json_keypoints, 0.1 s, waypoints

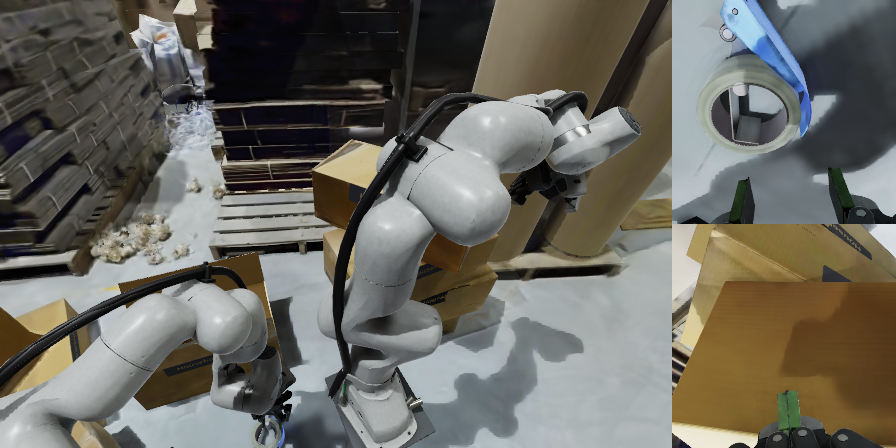R 185 -823 831, 48 12 -87, -56 80 -20, 1. L 142 -28 145, -22 13 -97, -45 -89 -2, 55. Camera -319 -70 1403, 69 -31 -65, -41 -91 -1
{"right": {"points": [127.1, -838.0, 934.7, 190.9, -831.5, 832.8, 179.4, -814.9, 828.7]}, "left": {"points": [169.2, -43.5, 260.9, 125.4, -61.2, 144.4, 159.5, 5.7, 145.6]}}

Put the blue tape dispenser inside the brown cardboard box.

{"right": {"points": [126.9, -837.9, 934.7, 190.6, -831.4, 832.7, 179.4, -815.3, 828.7]}, "left": {"points": [171.9, -46.5, 254.8, 128.8, -64.0, 138.1, 163.9, 2.0, 139.1]}}
